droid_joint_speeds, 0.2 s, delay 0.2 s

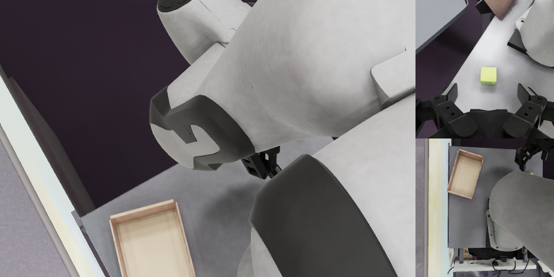R joints -23 -11 21 -169 -17 129 115, 193 -66 85, -47 -27 -84, -51 86 1, 85. Camera 27 163 960, 26 -14 -96, -47 -88 0

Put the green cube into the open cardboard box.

[-0.04, 0.10, -0.01, -0.01, -0.11, 0.05, 0.12, 0.00]
